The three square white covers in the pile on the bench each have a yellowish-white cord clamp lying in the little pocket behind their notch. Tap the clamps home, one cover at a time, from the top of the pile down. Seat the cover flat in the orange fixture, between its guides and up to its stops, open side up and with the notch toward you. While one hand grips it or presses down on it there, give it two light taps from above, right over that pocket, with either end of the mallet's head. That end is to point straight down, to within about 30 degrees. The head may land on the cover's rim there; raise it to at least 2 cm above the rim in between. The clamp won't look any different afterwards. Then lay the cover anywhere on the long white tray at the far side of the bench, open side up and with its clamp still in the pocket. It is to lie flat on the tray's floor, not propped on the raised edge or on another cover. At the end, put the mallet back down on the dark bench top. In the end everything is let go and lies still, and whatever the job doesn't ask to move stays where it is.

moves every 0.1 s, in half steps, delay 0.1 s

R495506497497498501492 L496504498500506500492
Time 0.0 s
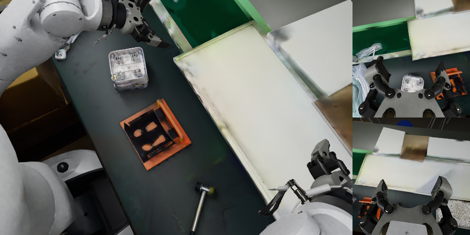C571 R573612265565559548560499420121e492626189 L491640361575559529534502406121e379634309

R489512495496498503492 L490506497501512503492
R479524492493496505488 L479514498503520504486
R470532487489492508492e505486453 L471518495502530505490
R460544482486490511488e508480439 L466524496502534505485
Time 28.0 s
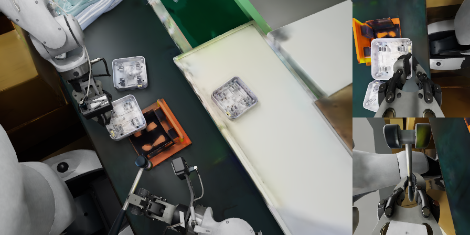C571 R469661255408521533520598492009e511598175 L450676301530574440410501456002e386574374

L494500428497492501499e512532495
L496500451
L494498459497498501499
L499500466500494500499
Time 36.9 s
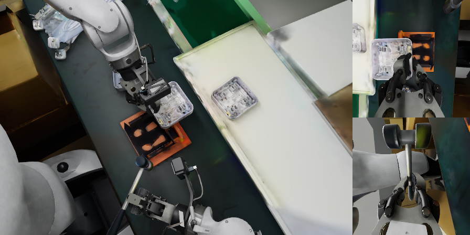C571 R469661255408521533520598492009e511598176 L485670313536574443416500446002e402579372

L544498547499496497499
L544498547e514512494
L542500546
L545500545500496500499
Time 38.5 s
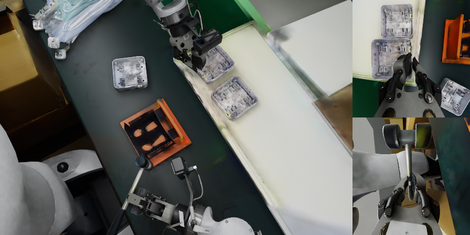C571 R469661255408521533520598492009e511598176 L516675346540574446419501441002e426587361

L504546506
L498534504e526512475
L499516502e518500487
L497508505
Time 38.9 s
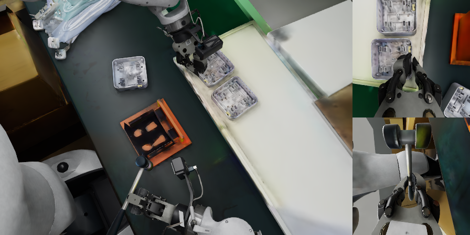C571 R469661255408521533520598492009e511598176 L517682346540574445419500441002e431591356

L500502504500500500514
L498502504500500500513
L497478501500500500514
L497452501500500500506
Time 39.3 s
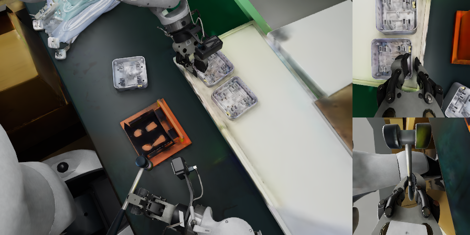C571 R469661255408521533520598492009e511598176 L516682346539574446419500441015e429588357

L479420505
L454406506e428418569
L465438507e453444541
L485480504
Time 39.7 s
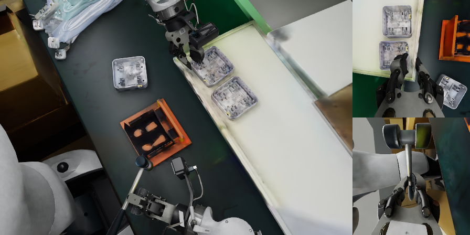C571 R469661255408521533520598492009e511598176 L511667347540574446419501441018e422579366

L496500500
hold
hold
hold
hold
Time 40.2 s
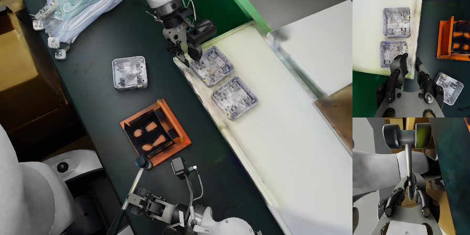C571 R469661255408521533520598492009e511598176 L511667347540574446419501441018e420577367

hold
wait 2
L492502498500496500500
L486506497500490500500
L468510493499480502500
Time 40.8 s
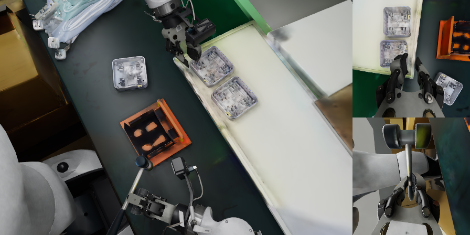C571 R469661255408521533520598492009e511598176 L509667347542574447421501438018e417577368

L456512489499472502500
L443514485499470502500
L439516483497468501500
L437518482497466501500
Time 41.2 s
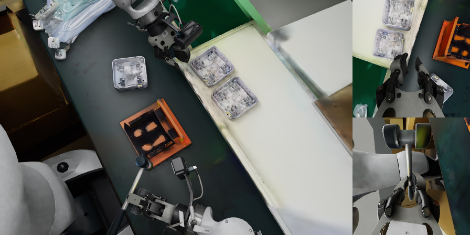C571 R469661255408521533520598492009e511598176 L501670346553574459438501422018e404575372

L439518483499466502500
L438518480497466501500
L438518480497466501500
L437520482497466501500
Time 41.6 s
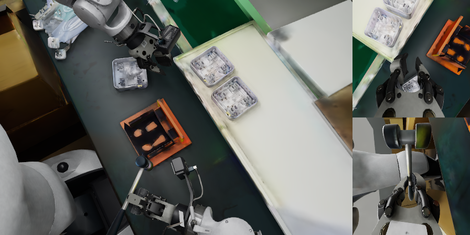C571 R469661255408521533520598492009e511598176 L489673344563574474461501408018e391575374

L438518480497466501500
L438518480497466501500
L439518479497466501500
L462512486497482501500
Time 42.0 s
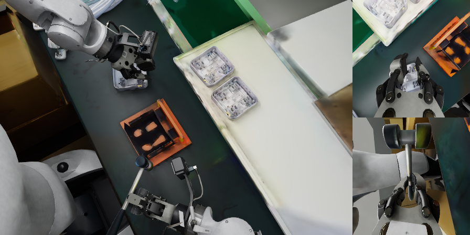C571 R469661255408521533520598492009e511598176 L478676342567573492486501401018e383576373

L467512486497486501500
L469508496500478500500
L462512486499480502500e479516494
L479508489499488502500e485512495
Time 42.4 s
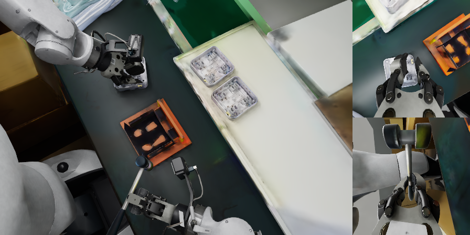C571 R469661255408521533520598492009e511598176 L471679340567574500499501400018e380578373

L483506494498490499500
L484504496500488500500
L480506495500490500500
L486504493498492499500
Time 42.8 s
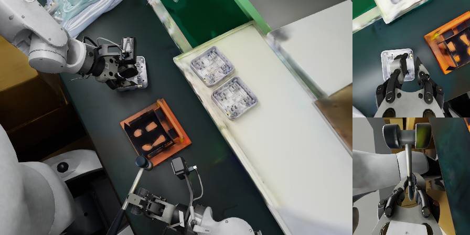C571 R469661255408521533520598492009e511598176 L468679339567574505506501400018e378579372

L487504496500492500500
L488504496500492500500
L489504495498492499500
L491502496500494500500
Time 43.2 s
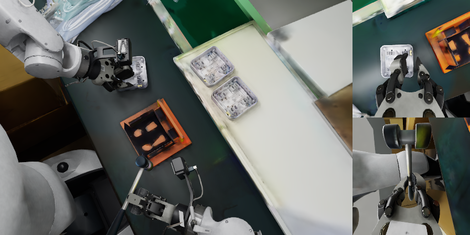C571 R469661255408521533520598492009e511598176 L465680339567574509513500401018e377580372

L496500496
L500500496
hold
hold
